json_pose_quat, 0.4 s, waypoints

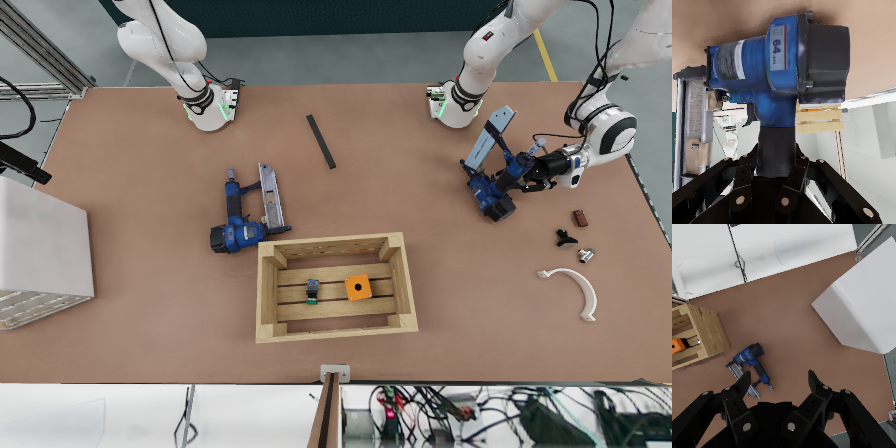R 565 -568 505, 6 -4 -100, -26 -97 2, 90. L 398 561 166, 24 -95 -22, 97 23 9, 55. Camera 824 27 937, -34 -2 -94, 0 100 -2
{"right": {"position": [0.565, -0.568, 0.505], "rotation": [0.014, 0.991, -0.129, 0.032], "gripper": 0.090}, "left": {"position": [0.398, 0.561, 0.166], "rotation": [0.512, 0.505, 0.594, -0.360], "gripper": 0.055}}

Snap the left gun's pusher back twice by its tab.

{"right": {"position": [0.549, -0.522, 0.481], "rotation": [0.027, 0.996, -0.073, 0.034], "gripper": 0.030}, "left": {"position": [0.407, 0.533, 0.166], "rotation": [0.456, 0.530, 0.640, -0.320], "gripper": 0.014}}
